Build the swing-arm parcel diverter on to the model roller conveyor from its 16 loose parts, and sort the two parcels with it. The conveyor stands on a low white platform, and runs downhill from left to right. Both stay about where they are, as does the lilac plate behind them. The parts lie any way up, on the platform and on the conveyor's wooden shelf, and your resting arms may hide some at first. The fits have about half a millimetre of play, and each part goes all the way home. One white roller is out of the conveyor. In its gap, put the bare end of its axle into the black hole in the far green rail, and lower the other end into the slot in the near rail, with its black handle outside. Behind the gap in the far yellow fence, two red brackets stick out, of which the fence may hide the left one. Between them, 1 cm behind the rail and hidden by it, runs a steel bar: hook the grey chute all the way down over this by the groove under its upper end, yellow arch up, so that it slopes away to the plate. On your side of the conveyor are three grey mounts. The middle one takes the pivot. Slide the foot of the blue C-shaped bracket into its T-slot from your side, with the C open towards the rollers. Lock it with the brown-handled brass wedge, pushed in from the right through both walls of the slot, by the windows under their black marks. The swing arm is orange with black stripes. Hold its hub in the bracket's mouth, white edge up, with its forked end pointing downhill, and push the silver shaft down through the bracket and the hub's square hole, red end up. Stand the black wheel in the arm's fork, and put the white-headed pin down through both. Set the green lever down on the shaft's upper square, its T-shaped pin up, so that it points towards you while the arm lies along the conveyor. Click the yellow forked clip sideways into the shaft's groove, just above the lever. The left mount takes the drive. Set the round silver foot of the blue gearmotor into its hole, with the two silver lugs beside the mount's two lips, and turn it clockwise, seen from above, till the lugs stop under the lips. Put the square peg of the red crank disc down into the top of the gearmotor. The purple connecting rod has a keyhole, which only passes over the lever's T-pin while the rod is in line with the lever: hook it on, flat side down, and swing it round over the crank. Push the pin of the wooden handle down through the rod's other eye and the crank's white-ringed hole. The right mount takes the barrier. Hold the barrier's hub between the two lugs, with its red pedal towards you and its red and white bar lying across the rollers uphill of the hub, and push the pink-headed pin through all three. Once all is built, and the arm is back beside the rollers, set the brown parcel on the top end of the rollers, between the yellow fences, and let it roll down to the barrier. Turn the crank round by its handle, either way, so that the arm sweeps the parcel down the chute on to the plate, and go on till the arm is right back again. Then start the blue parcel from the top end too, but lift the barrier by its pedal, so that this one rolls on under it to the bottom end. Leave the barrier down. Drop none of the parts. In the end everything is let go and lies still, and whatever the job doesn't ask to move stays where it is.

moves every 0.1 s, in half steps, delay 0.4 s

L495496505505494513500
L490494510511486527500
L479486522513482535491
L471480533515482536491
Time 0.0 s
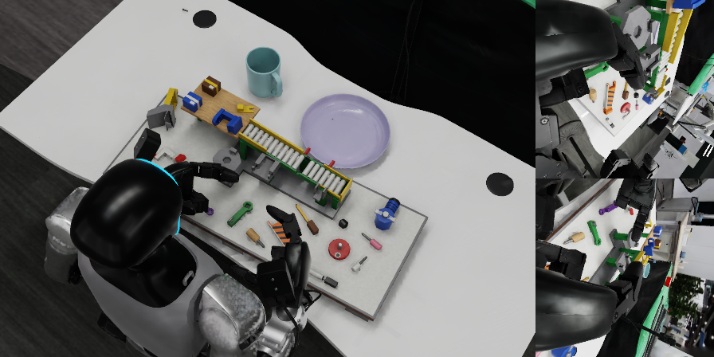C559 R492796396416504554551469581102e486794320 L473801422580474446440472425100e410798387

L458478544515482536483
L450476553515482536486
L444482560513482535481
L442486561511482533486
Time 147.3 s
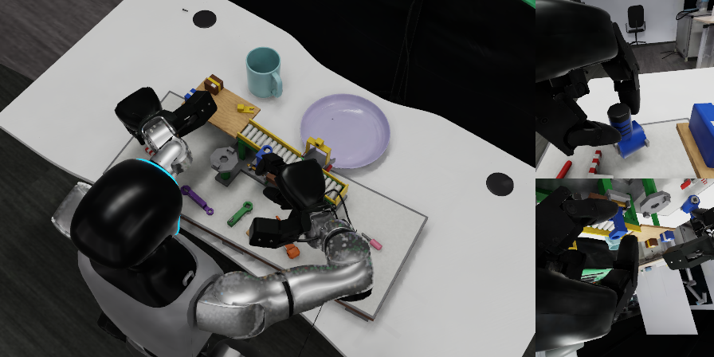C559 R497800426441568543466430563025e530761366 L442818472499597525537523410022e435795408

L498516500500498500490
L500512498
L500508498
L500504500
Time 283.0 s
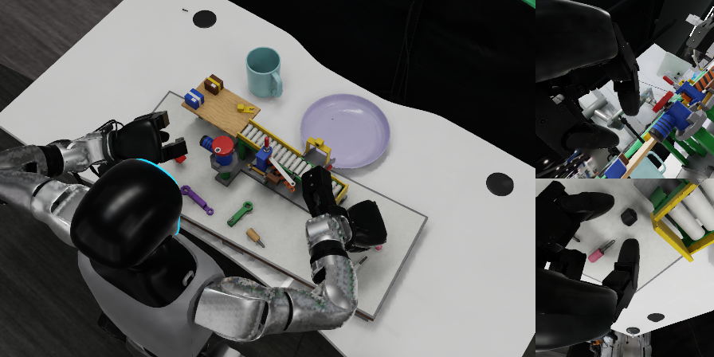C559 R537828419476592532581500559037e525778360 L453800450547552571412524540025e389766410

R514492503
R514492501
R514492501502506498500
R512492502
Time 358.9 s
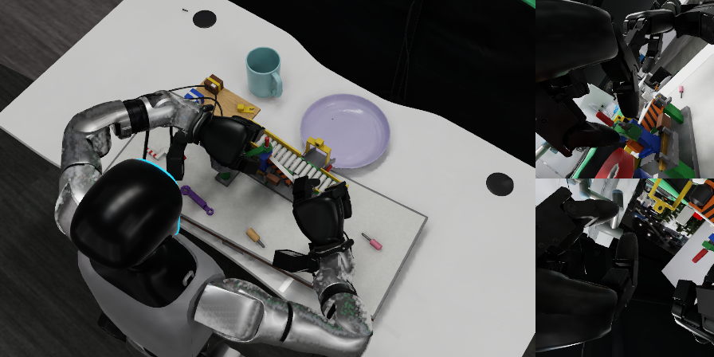C559 R523798419523542588431443545021e529775344 L490801444559570540444499583021e421765431

R496502497 L497482505478460495500
R496502497 L498484510480458496500
R496502497 L497486516480458496500
R496502497 L496488520480458496505
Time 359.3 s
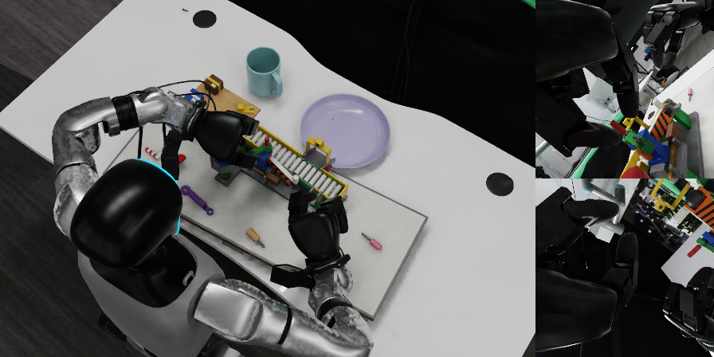C559 R522799415524539589429444544021e529774340 L488796443553573543434504575021e417764431

L495490523480458496505
L494492527480458496500
L496492530480458498500
L495494532480456498500
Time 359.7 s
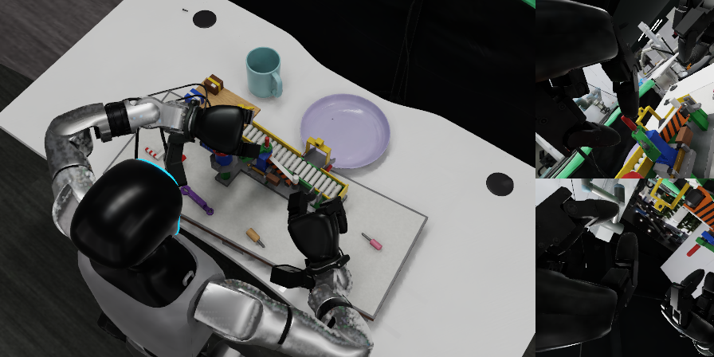C559 R521799415524539589429445543021e529774340 L487794445543577546417513555021e414766429

L495498532480458496500
L495500536480458496500
L496498538480458496500
L494500540480456498505
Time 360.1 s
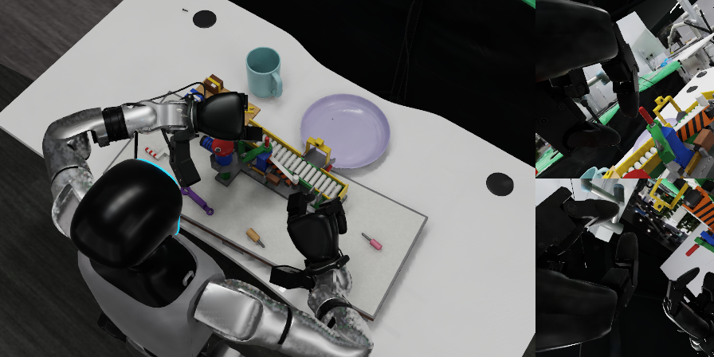C559 R521799414524539589429445543021e529774340 L486793449533582547408519533021e413767428

L493502542480456498505
L493502542480456498500
L493502543482456498500
L493502543482456498500
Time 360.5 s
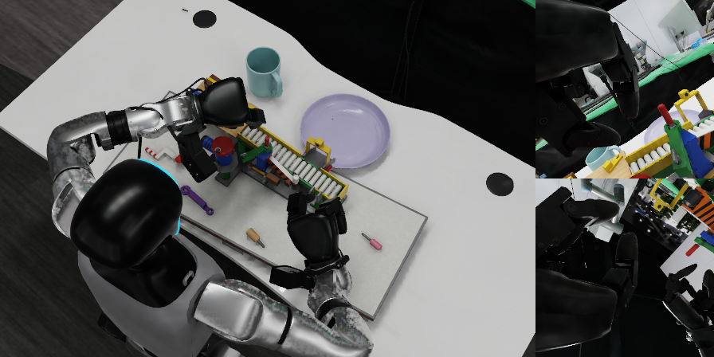C559 R521799414524539589429445543021e529774340 L486792455524587544403523507021e415770428

L493502543484456499500
L493504542484456499505
L491504541484456499505
L492506539484456499500
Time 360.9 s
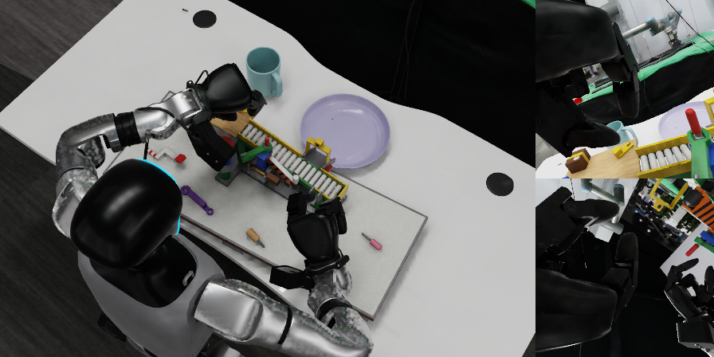C559 R521799414524539589429445544021e529774340 L485793462513593536406523475021e419772428

L492508537484456499500
L493510535484458499500
L491512535484458499500
L491514531486456499500
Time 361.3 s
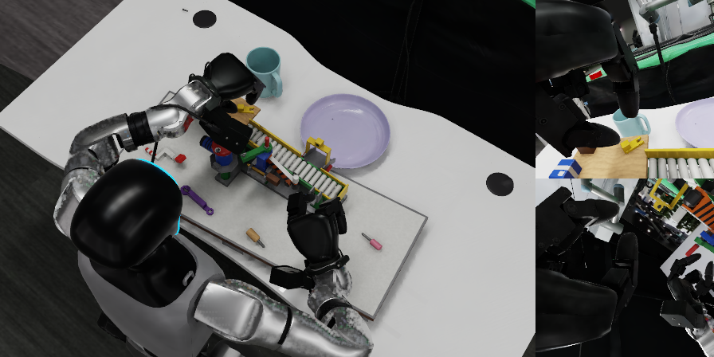C559 R521799414524539589429445543021e529774340 L485794468506596526416519449022e425773429

L492516527484456501500
L491518523485458501500
L492518521489464502500
L493516515491472502500
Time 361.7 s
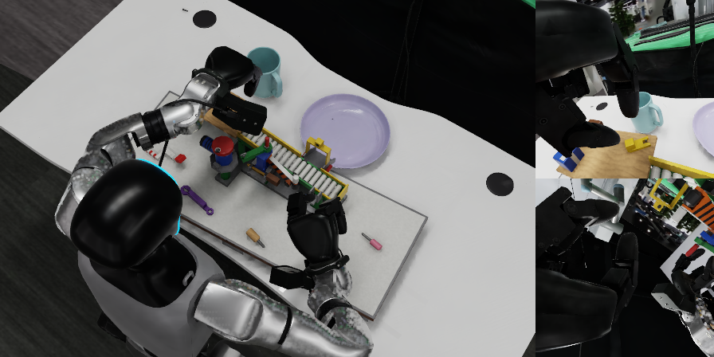C559 R521799414524539589429445543021e529774340 L485797473502599515432512428022e432773429

L496512511495478503500
L498510508495480503500
L499510506497482504500
L498510508497482504500
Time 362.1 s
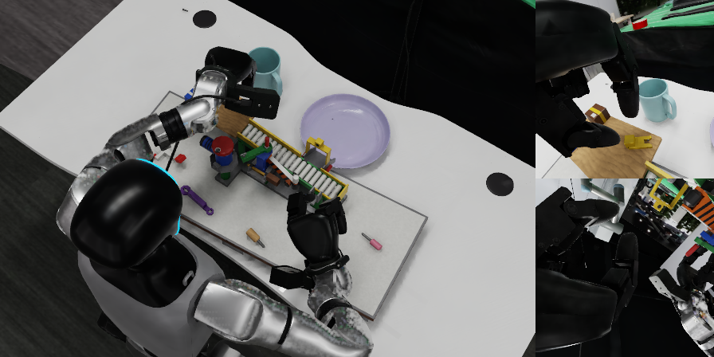C559 R521799414524539589429445543021e529774340 L484801475501600504451504413022e440772428

L499506506499488504500
L501500506504496503500
L501496504505500503500
L504492503507504504500
